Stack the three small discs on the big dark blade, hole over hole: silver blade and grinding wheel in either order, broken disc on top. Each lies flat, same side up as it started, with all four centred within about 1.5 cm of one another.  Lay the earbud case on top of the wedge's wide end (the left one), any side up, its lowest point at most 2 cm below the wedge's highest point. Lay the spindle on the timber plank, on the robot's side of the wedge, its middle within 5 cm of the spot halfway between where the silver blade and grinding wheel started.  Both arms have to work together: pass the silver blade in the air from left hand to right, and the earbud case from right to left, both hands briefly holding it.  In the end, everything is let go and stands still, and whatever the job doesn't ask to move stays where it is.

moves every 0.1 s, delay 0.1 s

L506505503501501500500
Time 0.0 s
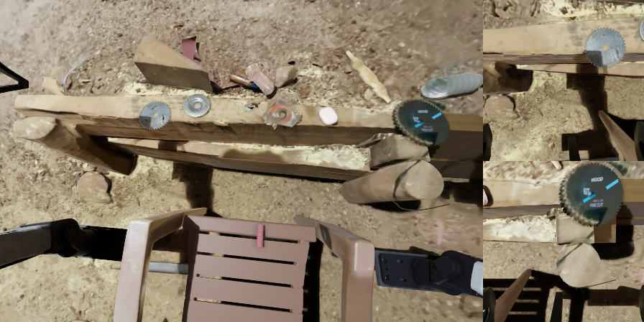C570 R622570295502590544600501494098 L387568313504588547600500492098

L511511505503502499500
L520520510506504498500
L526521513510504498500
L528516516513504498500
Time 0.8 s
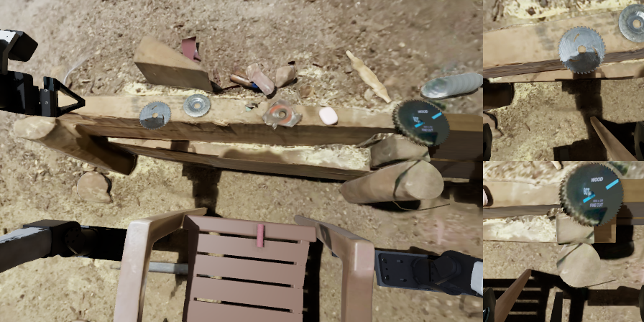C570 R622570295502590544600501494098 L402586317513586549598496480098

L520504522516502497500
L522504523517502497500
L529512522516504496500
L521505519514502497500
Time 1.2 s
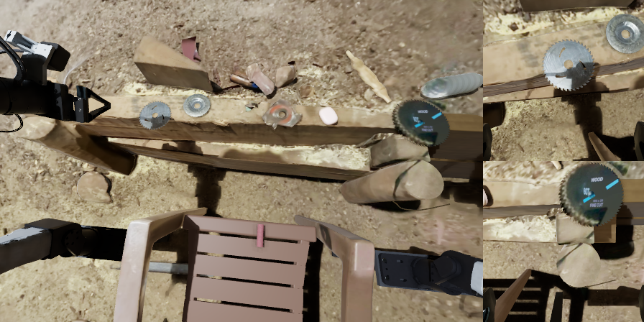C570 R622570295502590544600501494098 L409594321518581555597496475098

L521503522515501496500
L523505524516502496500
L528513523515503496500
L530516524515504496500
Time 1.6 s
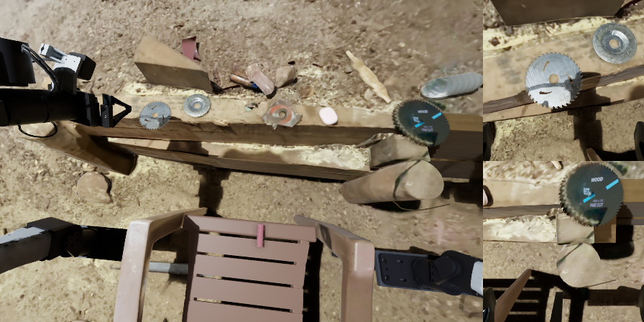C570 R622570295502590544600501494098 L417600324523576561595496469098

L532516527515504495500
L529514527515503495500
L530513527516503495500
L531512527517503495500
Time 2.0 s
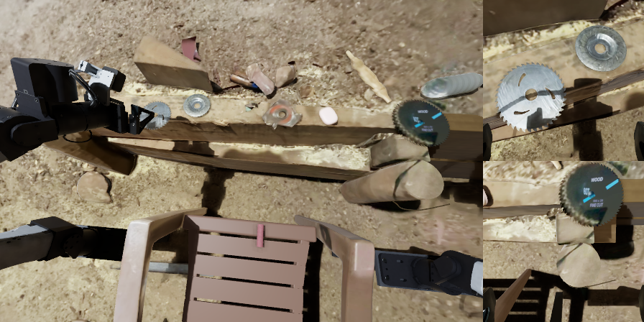C570 R622570295502590544600501494098 L426611328529571564593496463098

L529509525516503495500
L529509526516503494500
L530508527517503494500
L528506524515503494500
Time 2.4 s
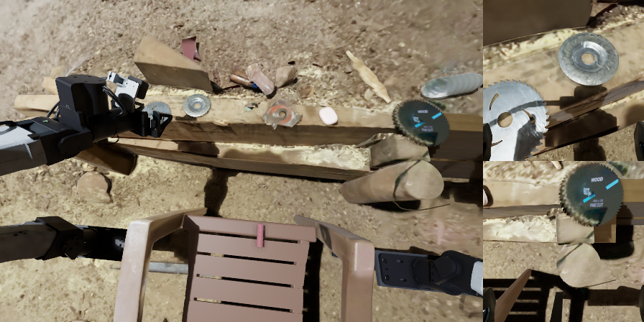C570 R622570295502590544600501494098 L434620333534565568591497458098

L528507522515503494500
L526504522515503494500
L525504521514503494500
L519499516512502495500
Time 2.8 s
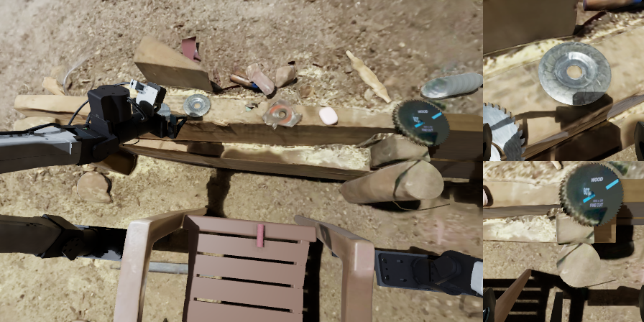C570 R622570295502590544600501494098 L442628337539559571588498453098

L515496515511501496500
L512496514510501496500
L511500513508501497500
L510500512507500498500
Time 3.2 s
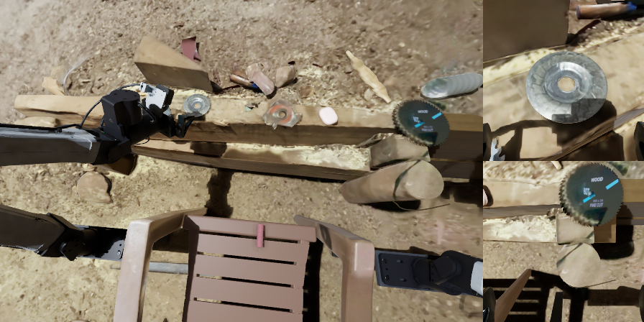C570 R622570295502590544600501494098 L446631340542554573587498452098

L510496511507501498500
L510493511507501498500
L509493512507500498500
L509494513507500498500
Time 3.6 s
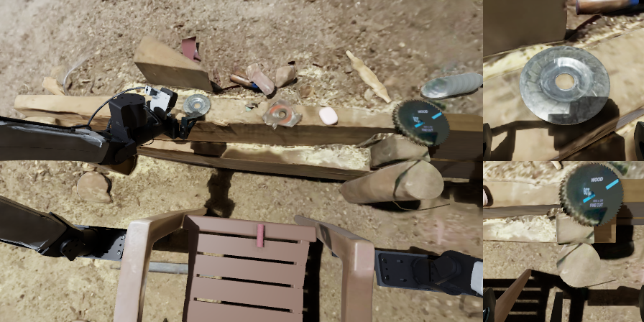C570 R622570295502590544600501494098 L447634341542554573587498451098

L509493513506500498500
L508490513506500498500
L507487512507500498500
L507487511506500498500
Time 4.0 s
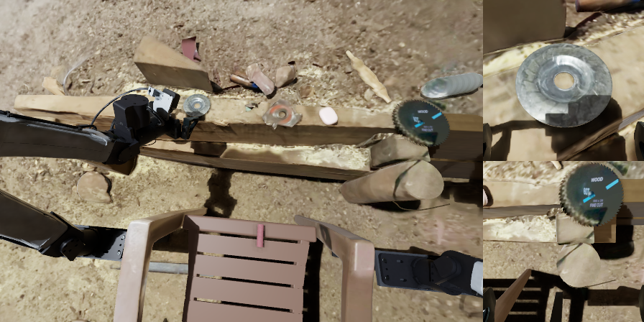C570 R622570295502590544600501494098 L448636342542554573587498451098

L506489509506500499500
L506490509505500499500
L506490509505500499500
L505491507505500499500
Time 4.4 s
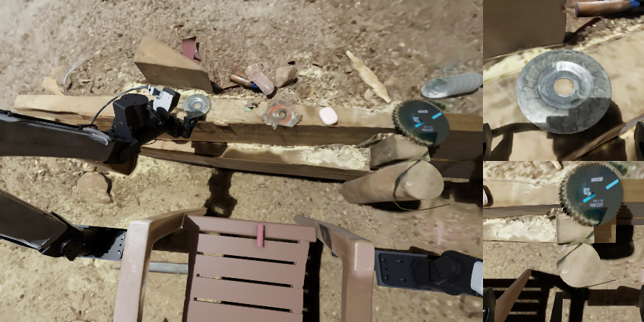C570 R622570295502590544600501494098 L449635343543552574587498451098

L503493505504500500500
L501497502
hold
hold
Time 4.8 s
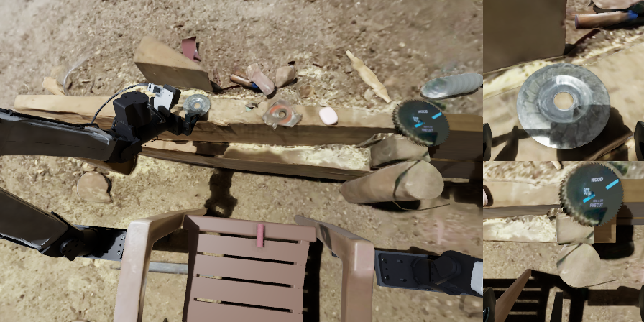C570 R622570295502590544600501494098 L450633344543549576587499451098

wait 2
L501503501
L502505503
L504511506
L506515508
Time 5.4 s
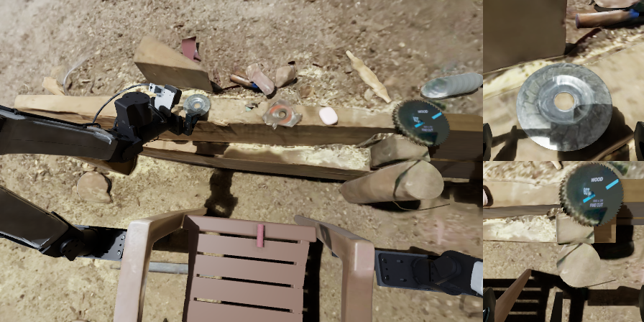C570 R622570295502590544600501494098 L450634345543549576587500451098

L506515508
L506513508
L504505506
L502500505
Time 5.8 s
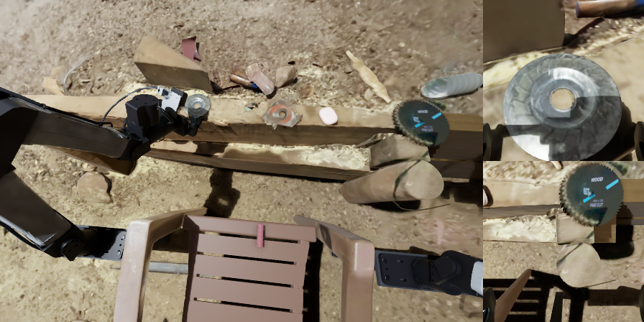C570 R622570295502590544600501494098 L452640347543550575587500451098

L501498502
hold
hold
hold
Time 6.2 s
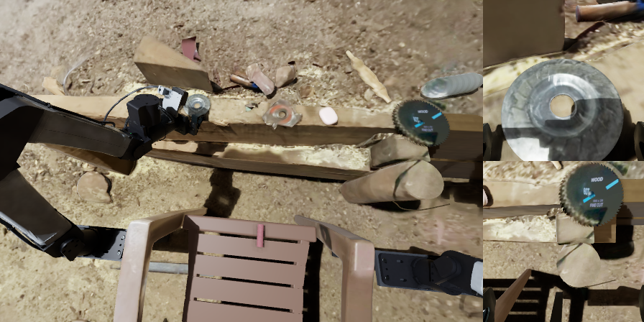C570 R622570295502590544600501494098 L452640348543549576587500451098

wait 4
L500503501
L501506502
L502508504
L503508506
L503510506
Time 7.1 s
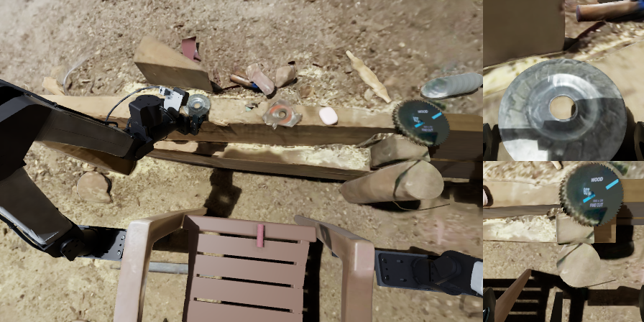C570 R622570295502590544600501494098 L453641350543548576587500451098

L503512506
L503513505497500500500
L503515504496500501500
L502516502495500501500
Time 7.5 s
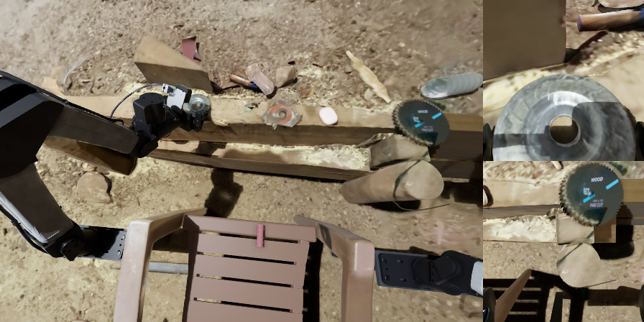C570 R622570295502590544600501494098 L455641353544545578587501451098

L501517500494500501500
L500517497494500501500
L498518495493500501500
L498518494493500501477
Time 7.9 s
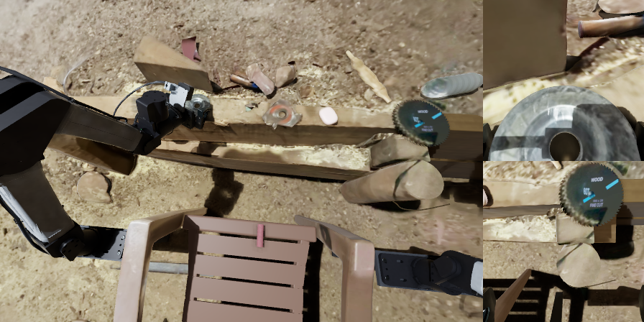C570 R622570295502590544600501494098 L456641356544543579587502451098

L497518493493500501477
L497518493492500502482
L497518493492500502482
L497517493493500502482
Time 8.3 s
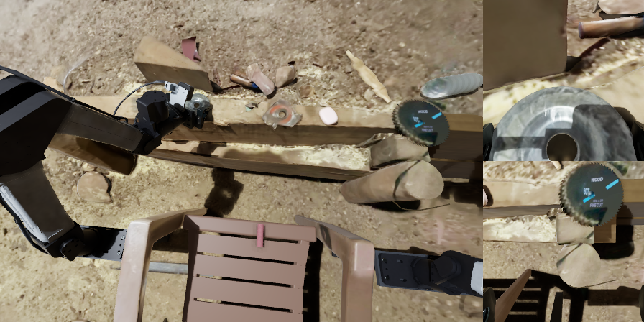C570 R622570295502590544600501494098 L456641356544543579587501451093

L497516493493500502490
L497515493493500502490
L496509492493500502490
L495503491493500502490
L494493490494500501490
L493484488494500501490
L493476487495500501490
L493469487497500501490
L495467491
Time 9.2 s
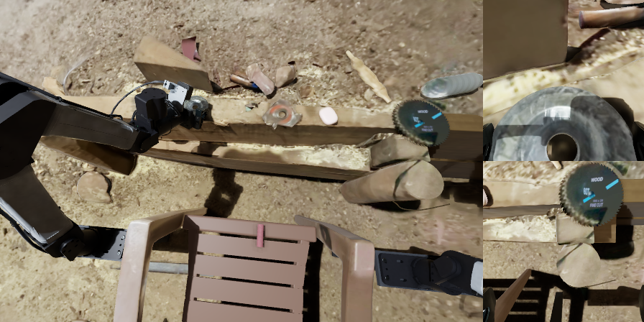C570 R622570295502590544600501494098 L455641353542550576588500452093

L498464496503501498490
L501464500506501497490
L502464503508501496490
L503464504509501495490
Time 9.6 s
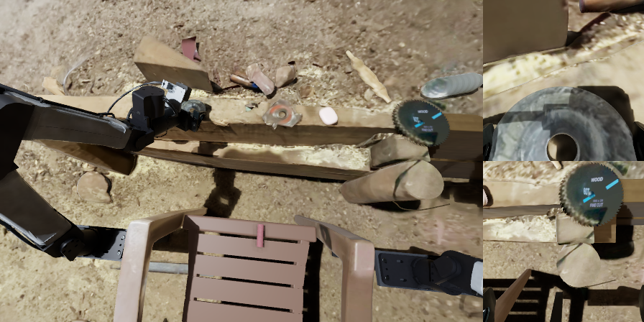C570 R622570295502590544600501494098 L453640350540557572588500452093

L503464505509501495490
L503464505509501495490
L503464504509501495490
L504465505509501495490
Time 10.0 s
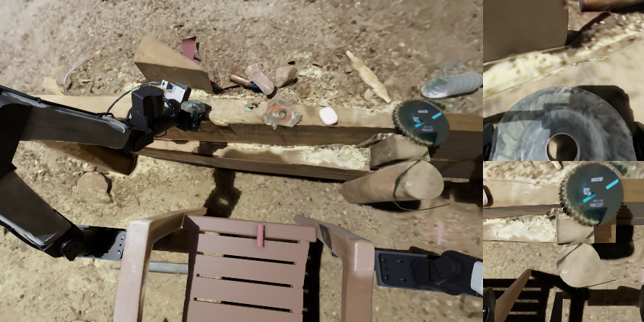C570 R622570295502590544600501494098 L453640350540556572588499452093

L504470506508501496490
L503479506506501497490
L502488504505501498490
L502493503503501499490
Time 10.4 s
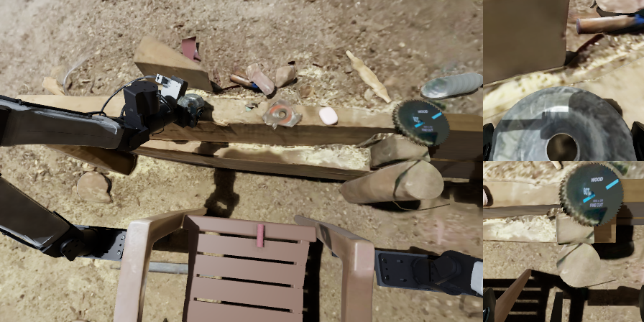C570 R622570295502590544600501494098 L453633351542552575587499451093

L502495503
L501496502
L501497502
L501498501
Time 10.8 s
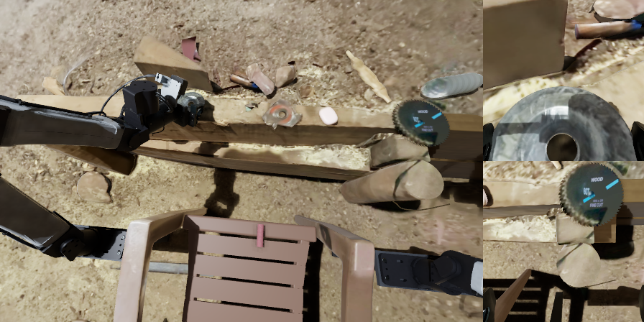C570 R622570295502590544600501494098 L454632351543550575587499451093

L501498501
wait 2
L505501501
L509502500
L521506500
L532510499
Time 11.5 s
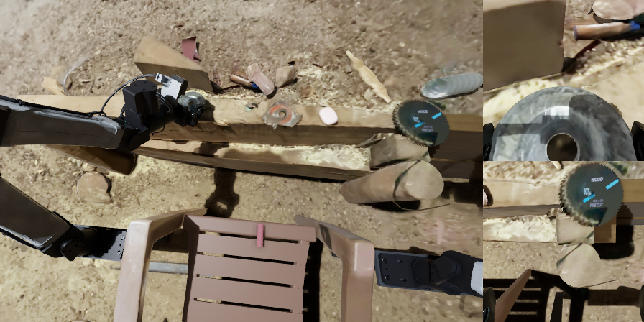C570 R622570295502590544600501494098 L455632351544550575587500450093

L540515500
L538525501498496500490
L528531501497494501490
L521532502497493501490
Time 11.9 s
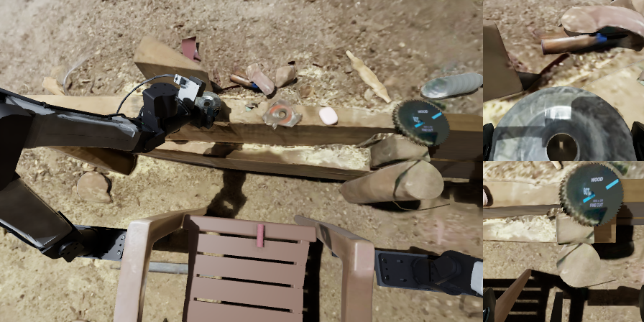C570 R622570295502590544600501494098 L469632349548547574584500446093

L510530504498493501490
L503528506498494501490
L498526505498494501490
L497524505498494501490
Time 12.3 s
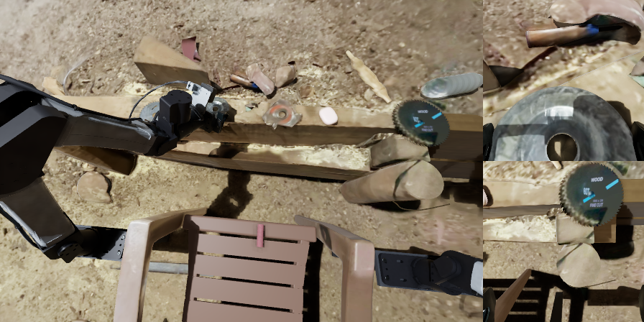C570 R622570295502590544600501494098 L474637349547548574585500447093

L497520504498495501490
L498517504498495501490
L498516503498496501490
L498516503498496501490
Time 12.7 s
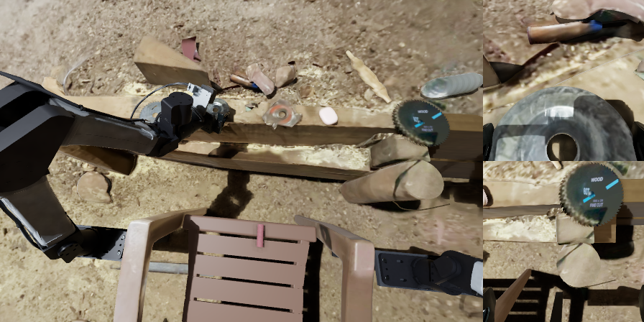C570 R622570295502590544600501494098 L473638349546548575585500448093

L498517503498496501490
L498517503498496501490
L498516501498496501490
L498510500498497501490
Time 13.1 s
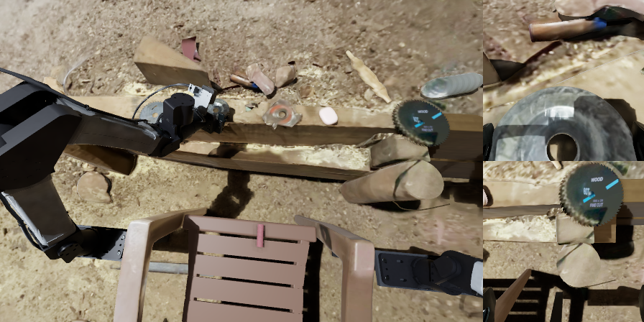C570 R622570295502590544600501494098 L473640350545548576586500449093

L499505500498499501514
L499505499498500501505
L498505498
L497506497
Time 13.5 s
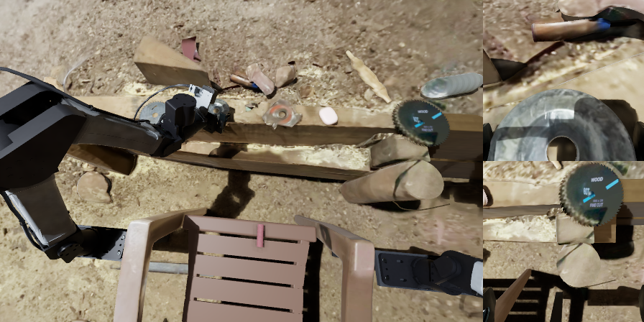C570 R622570295502590544600501494098 L474640351544547577587499451097

L495500493
L493493490
L485483482
L477473475
L469466472
L465467474
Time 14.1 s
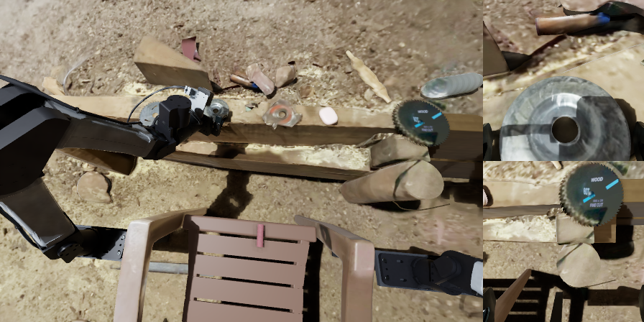C570 R622570295502590544600501494098 L470637346543549576587500451097

L462476473
L460485476498501502500
L463489478498501502500
L470490480498503502500
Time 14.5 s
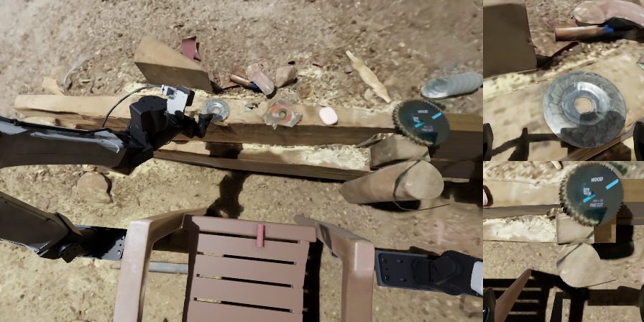C570 R622570295502590544600501494098 L459628340542547578588499453097

L476492481498504502500
L480494483498504503500
L484496485498504503500
L486498485498504503500
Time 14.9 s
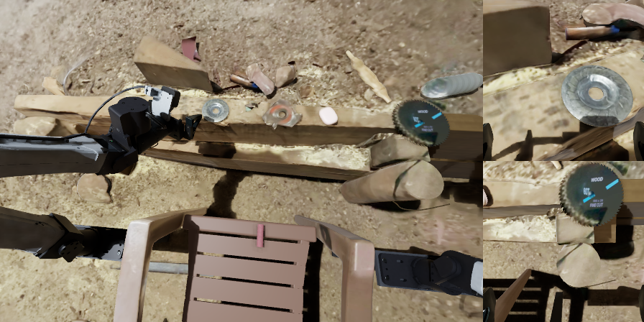C570 R622570295502590544600501494098 L453625337541546578589499454097

L487499486498504503500
L487500486498504503500
L487499487498503502500
L487499487498503502500
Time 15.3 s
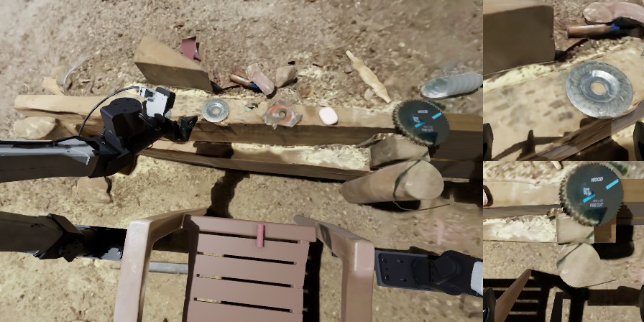C570 R622570295502590544600501494098 L450624335542547578588499453097

L488499488498503502500
L491500489498504502500
L492502490498504502500
L494503490498504502500
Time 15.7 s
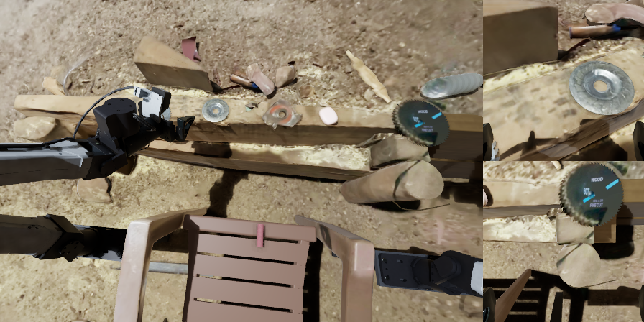C570 R622570295502590544600501494098 L449623334542546578588499453097

L494503490498503502500
L495502491498503502500
L494502491498503502500
L495501493498503502500
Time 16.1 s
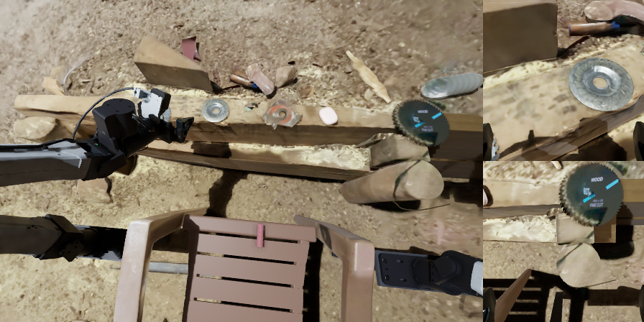C570 R622570295502590544600501494098 L448623333542547577588499453097

L497501495
L500502497
L500503498
hold
